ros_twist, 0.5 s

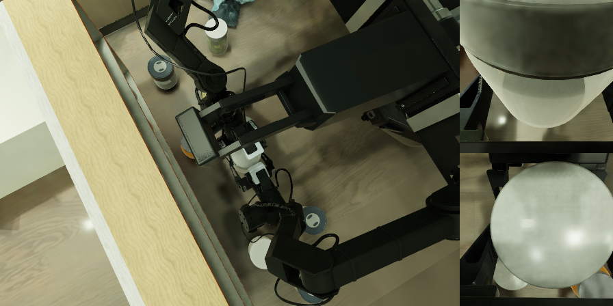R 281 8 255, -2 55 -83, 100 3 0, 81. L 278 17 193, 3 -93 -37, -100 -3 0, 87. Camera 382 118 1055, -8 -16 -98, -89 46 0

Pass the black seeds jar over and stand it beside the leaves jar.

right_twist: {linear: {x: -0.002, y: -0.001, z: -0.001}, angular: {x: -0.01, y: -0.01, z: 0.00}}
right_gripper: {position: 0.101}
left_twist: {linear: {x: 0.003, y: 0.001, z: 0.001}, angular: {x: 0.01, y: -0.01, z: 0.00}}
left_gripper: {position: 0.059}
